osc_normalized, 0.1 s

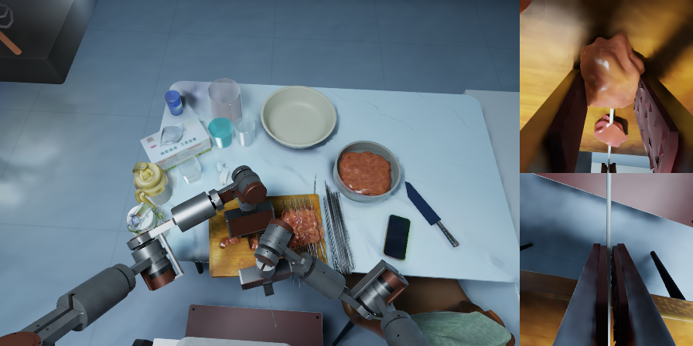R 299 -33 41, 0 0 -100, -30 95 0, 2. L 428 10 42, -37 -13 -92, 32 -95 0, 23. Camera 42 -32 1258, 47 3 -88, 6 -100 0

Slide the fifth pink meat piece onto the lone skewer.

[0.013, 0.001, 0.001, 0.000, 0.000, 0.000, 1.00, 0.000, 0.000, 0.000, 0.000, 0.000, 0.000, 0.55]
